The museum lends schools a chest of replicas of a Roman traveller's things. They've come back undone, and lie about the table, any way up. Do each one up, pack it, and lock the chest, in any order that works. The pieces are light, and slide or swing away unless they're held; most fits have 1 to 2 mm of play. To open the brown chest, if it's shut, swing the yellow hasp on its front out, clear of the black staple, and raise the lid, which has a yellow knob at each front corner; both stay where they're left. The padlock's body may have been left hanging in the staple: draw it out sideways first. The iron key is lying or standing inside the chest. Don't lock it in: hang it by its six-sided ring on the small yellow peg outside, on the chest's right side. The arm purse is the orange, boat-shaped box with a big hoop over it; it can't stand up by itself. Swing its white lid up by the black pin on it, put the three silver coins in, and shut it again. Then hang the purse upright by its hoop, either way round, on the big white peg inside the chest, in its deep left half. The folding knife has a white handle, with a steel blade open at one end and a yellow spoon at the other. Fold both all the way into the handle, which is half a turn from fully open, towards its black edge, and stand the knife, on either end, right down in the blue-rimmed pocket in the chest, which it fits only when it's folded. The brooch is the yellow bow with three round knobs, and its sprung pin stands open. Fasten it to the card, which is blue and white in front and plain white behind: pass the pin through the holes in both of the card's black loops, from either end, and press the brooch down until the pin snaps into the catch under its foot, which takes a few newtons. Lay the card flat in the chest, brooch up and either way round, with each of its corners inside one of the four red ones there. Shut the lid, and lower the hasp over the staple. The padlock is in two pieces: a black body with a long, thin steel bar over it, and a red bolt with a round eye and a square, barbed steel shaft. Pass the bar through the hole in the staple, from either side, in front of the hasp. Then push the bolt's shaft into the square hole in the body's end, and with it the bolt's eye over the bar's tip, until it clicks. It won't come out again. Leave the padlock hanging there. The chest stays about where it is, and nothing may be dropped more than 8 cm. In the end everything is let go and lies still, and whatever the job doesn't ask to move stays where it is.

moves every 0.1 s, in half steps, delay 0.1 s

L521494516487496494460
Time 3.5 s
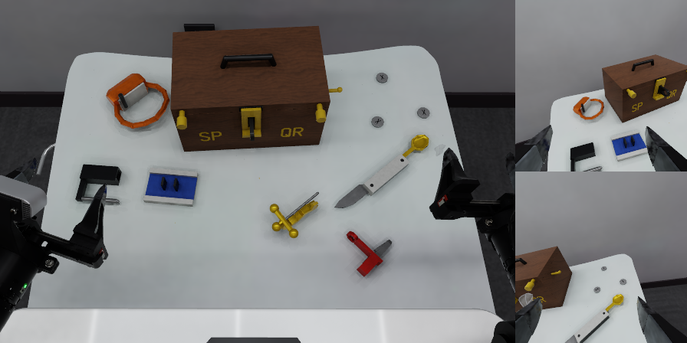C565 R569624315488519598597523507088 L444620305528516595595509471088

L542488533474490488460
L554486537477484485474
L556494535484480485493
L553510529484482487500
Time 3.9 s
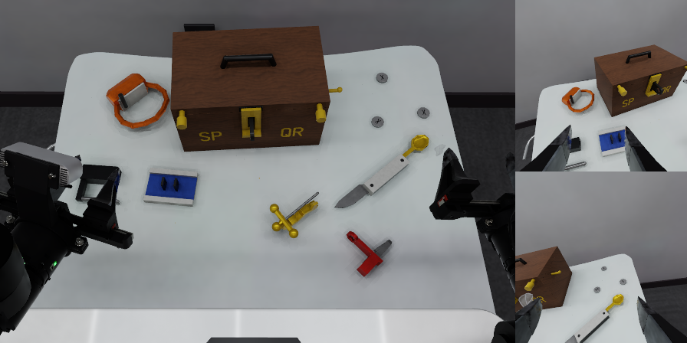C565 R569624315488519598597523507088 L455623310524534591596501474049

L553512529487482488500
L557516528490484489500
L558520525490484491500
L558522525491484493500
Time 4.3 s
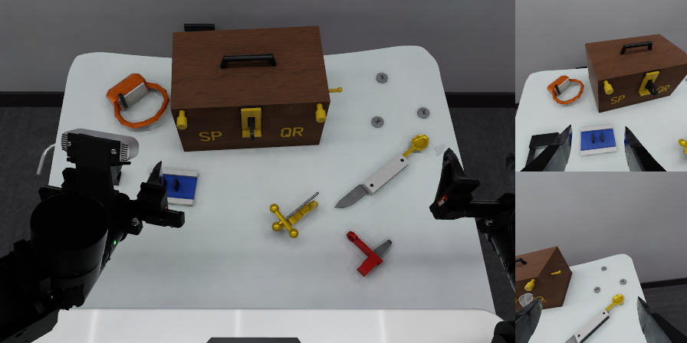C565 R569624315488519598597523507088 L466629314518543589598497482049

L558522525493484492500
L558524523493484494500
L558526525494484496500
L557528526495484498500
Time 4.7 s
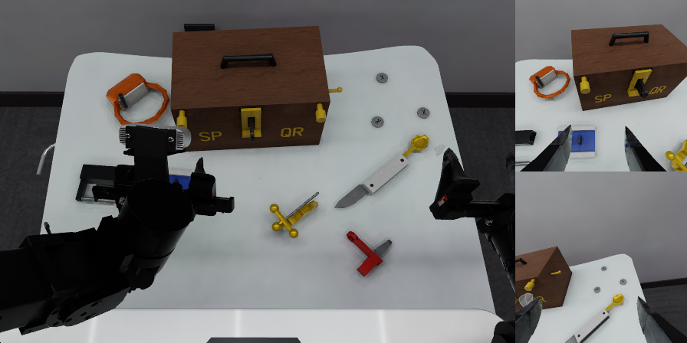C565 R569624315488519598597523507088 L478635319512548587599495489049

L553530523496486500500
L551532524497486503500
L550532524498486505500
L545530524498486505500
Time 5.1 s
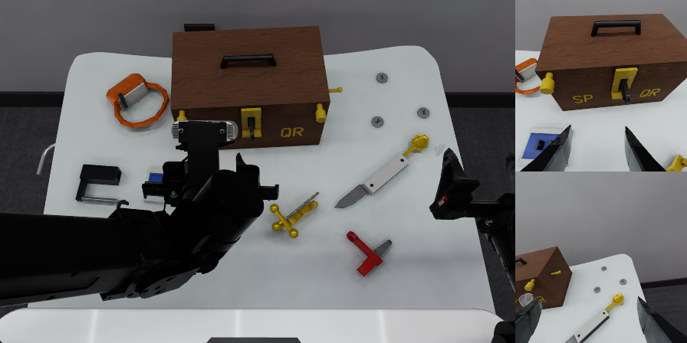C565 R569624315488519598597523507088 L490642323505551586600496496049

L527518516499490503500
L515514518501490504500
L512514521503490503500
L510514522504492505500
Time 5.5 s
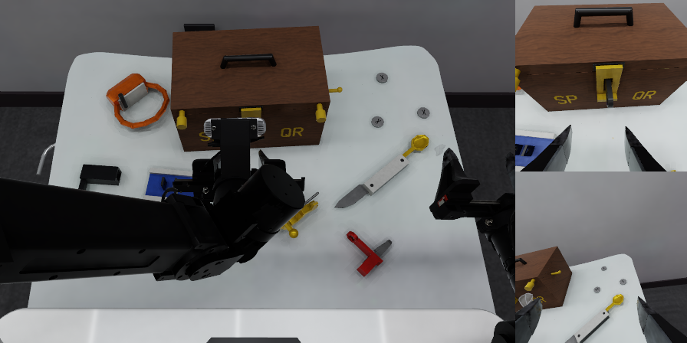C565 R569624315488519598597523507088 L496646327500552585600498501049

L507510519503492503500
L504504518503492503500
L502502516503494503500
L499504513503494503500
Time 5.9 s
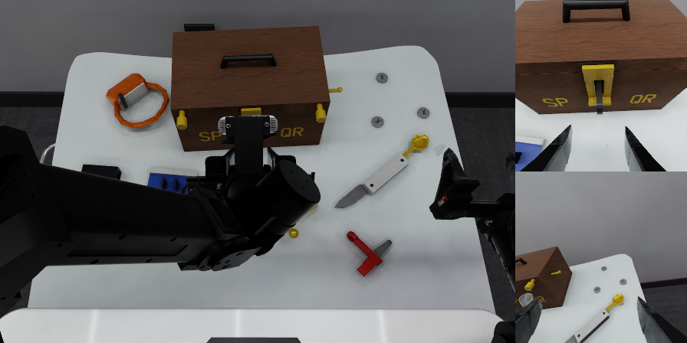C565 R569624315488519598597523507088 L498649330498552585600500503049

L500504513503494503500
L503502514503494503500
L500498513503494501500
L494498507
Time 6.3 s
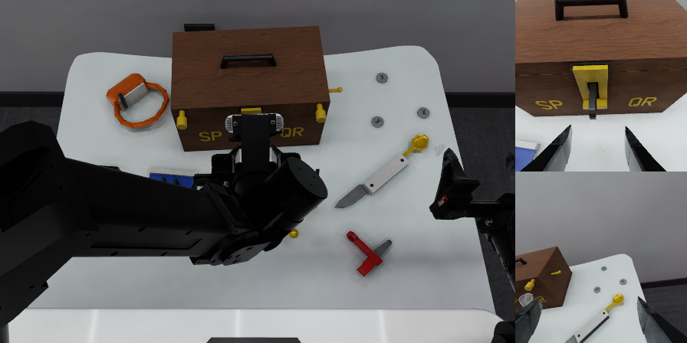C565 R569624315488519598597523507088 L500650332496552586600501504049

L492496503
L492496503
L492496503
L492496503
L492496503
L492496503
L492494503
L492494503
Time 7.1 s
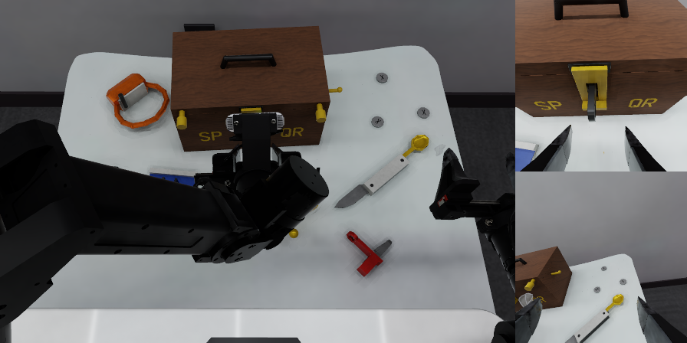C565 R569624315488519598597523507088 L499651332495552586600501505049

L494496502
L496496501
L496496501
L496496501
L496496501
L496496501
L498496501
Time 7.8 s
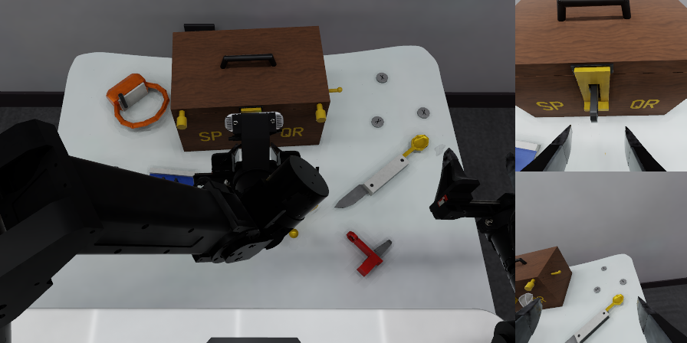C565 R569624315488519598597523507088 L499650332494551586600501506049

hold
hold
hold
L496510525
L494524547502498499500
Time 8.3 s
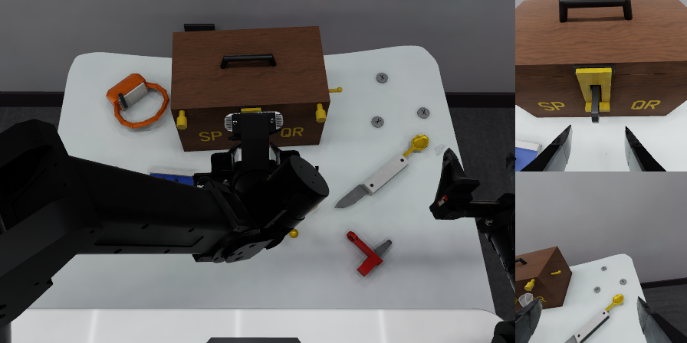C565 R569624315488519598597523507088 L499650333494551586600501506049

L496528553
L501524542
L508512523501506497495
L507506508499504498495
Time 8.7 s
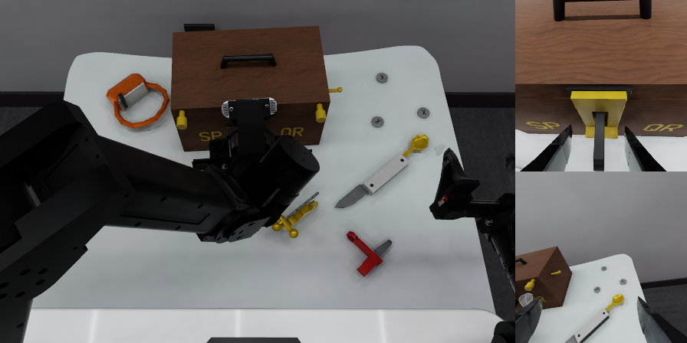C565 R569624315488519598597523507088 L497655341492550586600501509047

L508502499499504498492
L506502498497504499492
L506502498497504499492
L506504498498504501492
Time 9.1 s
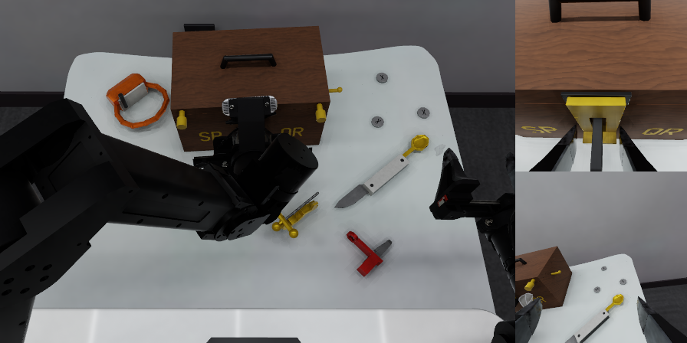C565 R569624315488519598597523507088 L497655341493550586600501508036

L504502499500502500492
L504502499500502500492
L502502499500502500492
L500502500500502500492
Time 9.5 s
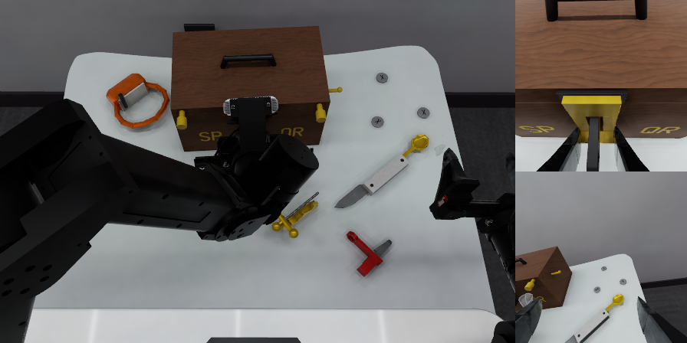C565 R569624315488519598597523507088 L498655341493550586600500507030

L500502500500502500495
L500502500500502500506
L501500485489502500500
L503496469478502499500
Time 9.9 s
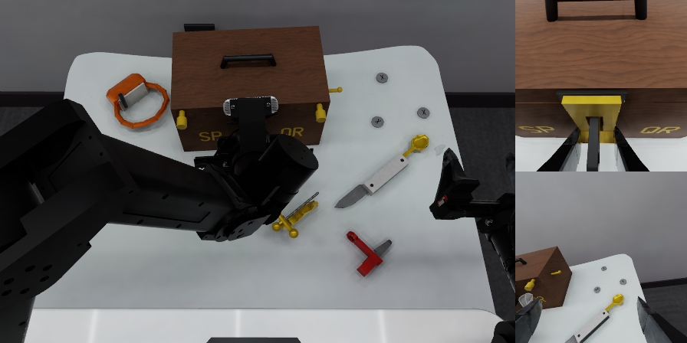C565 R569624315488519598597523507088 L498655341494551586600501507030

L502492459470502498500
L503486456470500498500
L502480459471500498500
L501476461471500498500
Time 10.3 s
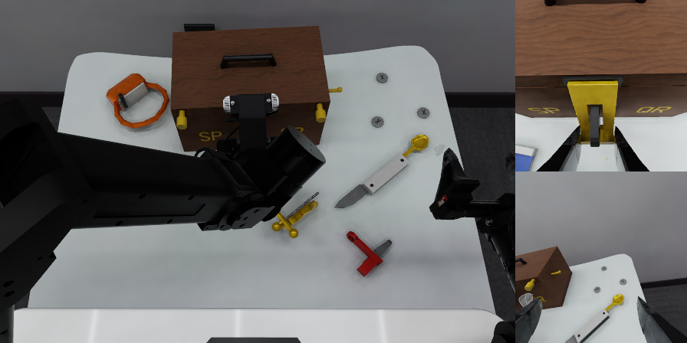C565 R569624315488519598597523507088 L498653335495566575600501506030

L500472466471500498500
L502468470470500498500
L501464474470500498500
L501462478471502498500
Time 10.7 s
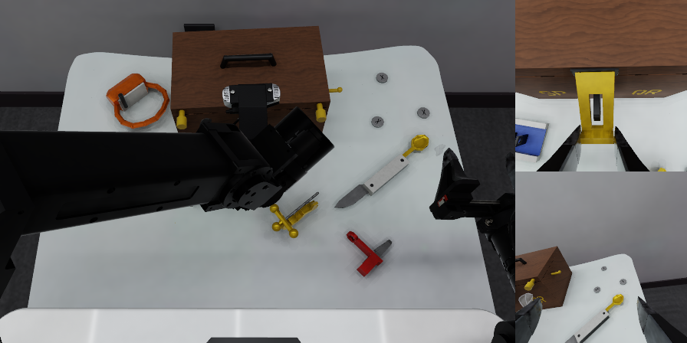C565 R569624315488519598597523507088 L499647330495579562600502507030

L499462485475502496500
L498460490478502498500
L499472492487500499518
L500484494496500500518
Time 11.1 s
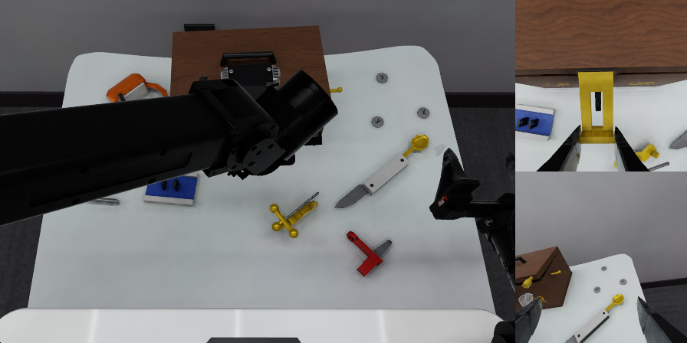C565 R569624315488519598597523507088 L499641329496586551600501506036

L500498494497500499512
L500500496
L500500496
L502500495
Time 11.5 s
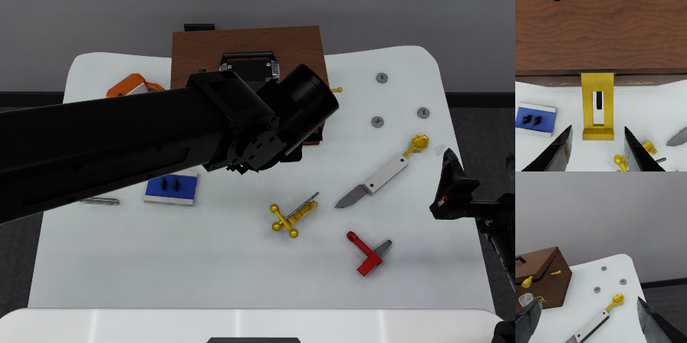C565 R569624315488519598597523507088 L499640329496586551600501507048

L502500495
L501484487
L502470478
L503458473
L503456473
L500474483
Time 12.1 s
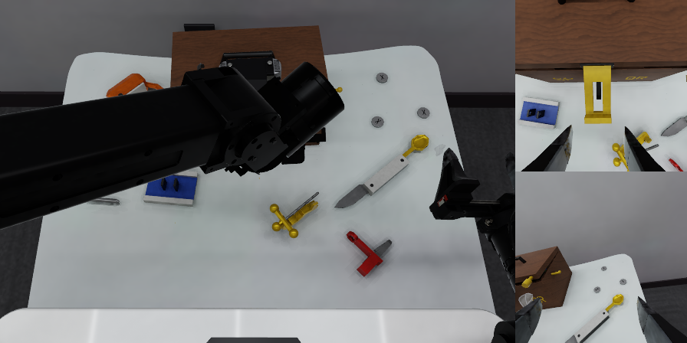C565 R569624315488519598597523507088 L499634325496586551600500506048

L499490492
L497498497
hold
hold
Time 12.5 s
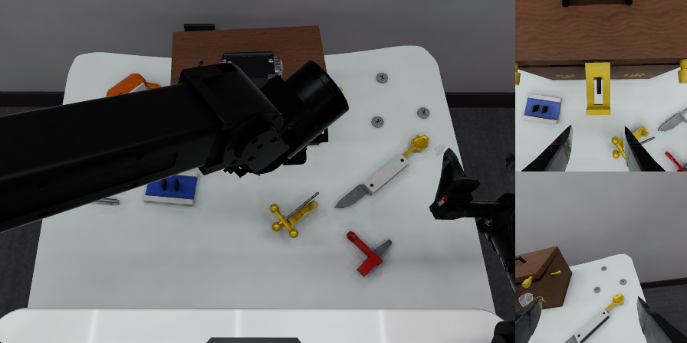C565 R569624315488519598597523507088 L499633324496586551600500506048

hold
L471484498509502501484
L446472499517502500484
L451470505517502500491
L450488514519502499500
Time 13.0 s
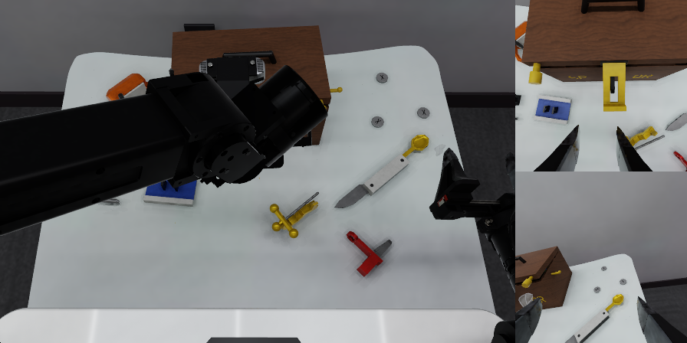C565 R569624315488519598597523507088 L491629324496582557600500507033

L441506513520502501500
L438508517520502501500
L459500517517502500500
L475506520513502500500
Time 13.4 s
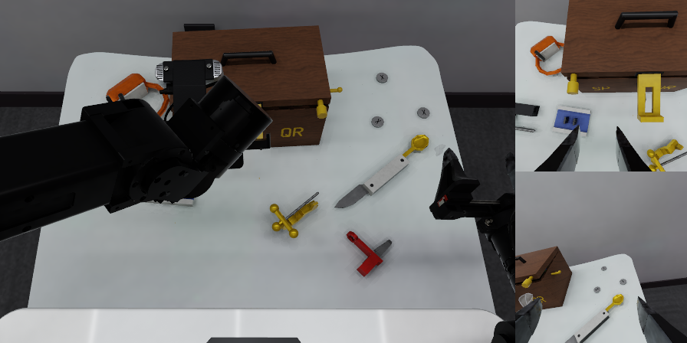C565 R569624315488519598597523507088 L480630325495576565600500506033

L480512520509502501500
L479514518509500501500
L484510514509502501500
L490506512506502500500
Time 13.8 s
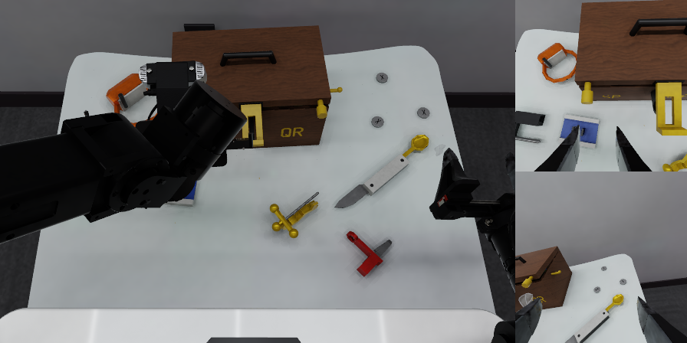C565 R569624315488519598597523507088 L476633328495573568600501507033

L490506512
L492506512504500500500
L493508509
L493506509504502500500
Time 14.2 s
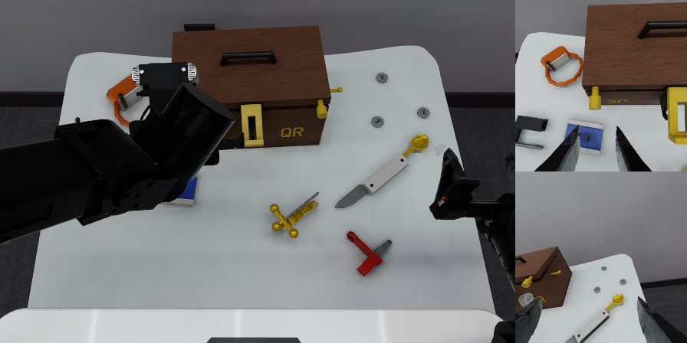C565 R569624315488519598597523507088 L474634329494572570600501507033

L493506509
L498502507
L501500504
hold
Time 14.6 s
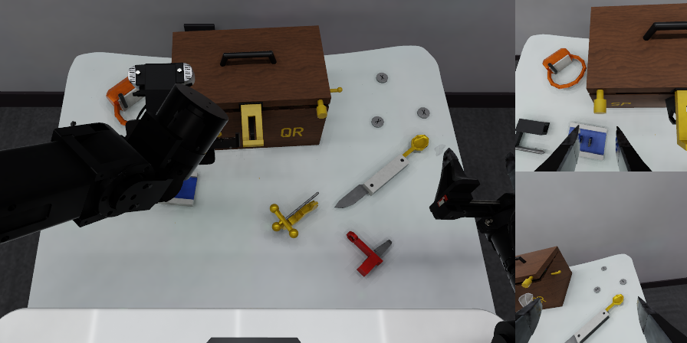C565 R569624315488519598597523507088 L472635330494571570600502507033

hold
L503500503
L503500503
hold
hold
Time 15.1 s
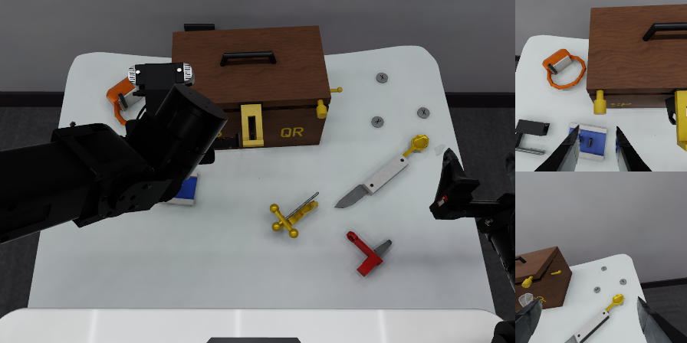C565 R569624315488519598597523507088 L472635330494570571600502507033

hold
hold
hold
hold
hold
